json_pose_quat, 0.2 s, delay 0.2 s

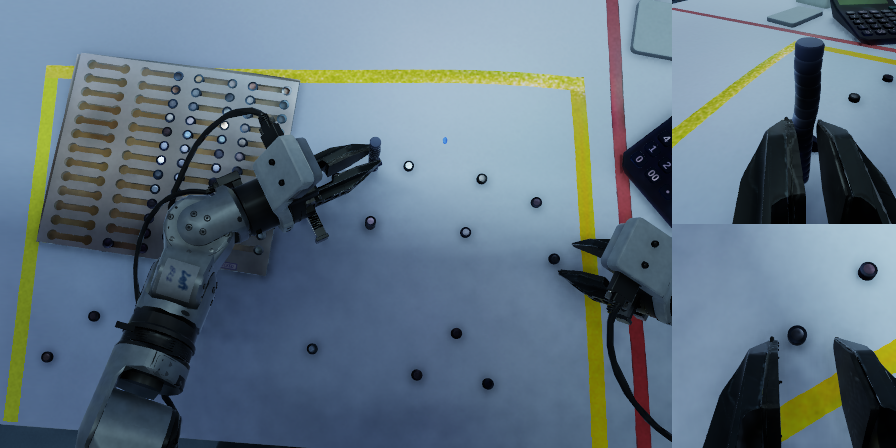R 250 -216 23, 33 66 -68, 89 -45 -1, 26. L 341 -8 54, 46 -88 -14, -88 -47 1, 10. Camera 155 -1 689, 19 3 -98, 3 -100 -3
{"right": {"position": [0.250, -0.216, 0.023], "rotation": [0.213, -0.781, -0.477, -0.341], "gripper": 0.026}, "left": {"position": [0.341, -0.008, 0.054], "rotation": [0.341, 0.650, -0.386, 0.558], "gripper": 0.010}}

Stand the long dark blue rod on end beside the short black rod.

{"right": {"position": [0.252, -0.208, 0.016], "rotation": [0.214, -0.780, -0.481, -0.339], "gripper": 0.024}, "left": {"position": [0.340, -0.008, 0.045], "rotation": [0.342, 0.651, -0.390, 0.554], "gripper": 0.000}}
